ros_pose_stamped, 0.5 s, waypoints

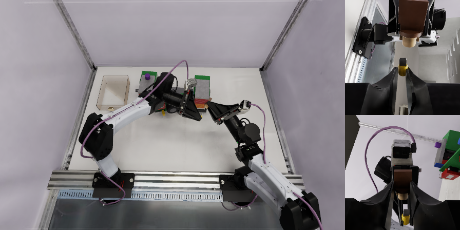R 255 -134 300, 83 51 23, 26 1 -97, 26. L 209 -85 284, -28 -95 -15, -23 -9 97, 13. Camera -173 12 956, 50 1 -87, 2 -100 -1
right_pose: {position: {x: 0.2553, y: -0.1345, z: 0.3005}, orientation: {x: -0.560, y: 0.268, z: -0.425, w: 0.658}}
right_gripper: {position: 0.0257}
left_pose: {position: {x: 0.2090, y: -0.0853, z: 0.2843}, orientation: {x: 0.737, y: -0.182, z: -0.031, w: 0.650}}
left_gripper: {position: 0.0134}

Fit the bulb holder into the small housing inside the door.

right_pose: {position: {x: 0.2553, y: -0.1343, z: 0.2977}, orientation: {x: -0.564, y: 0.269, z: -0.423, w: 0.656}}
right_gripper: {position: 0.0000}
left_pose: {position: {x: 0.2131, y: -0.0859, z: 0.2893}, orientation: {x: 0.729, y: -0.191, z: -0.019, w: 0.657}}
left_gripper: {position: 0.0000}
